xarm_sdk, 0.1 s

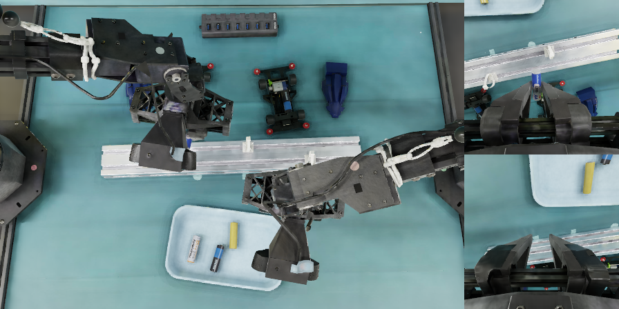R -65 -82 99, 9 -2 -100, 16 99 0, 25. L 42 86 129, -14 2 -99, 16 99 0, 11. Camera -180 9 792, 27 0 -96, 0 -100 0
right.set_servo_cartesian([-65.1, -82.0, 99.2, -179.8, 5.0, 170.6])
right.set_gripper_position(322)
left.set_servo_cartesian([42.5, 85.6, 128.6, 179.9, -8.1, 171.1])
left.set_gripper_position(147)

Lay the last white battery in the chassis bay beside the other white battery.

right.set_servo_cartesian([-120.8, -22.1, 85.2, -180.4, 2.0, 165.6])
right.set_gripper_position(342)
left.set_servo_cartesian([124.7, 86.0, 122.3, 179.8, -10.6, 175.0])
left.set_gripper_position(0)
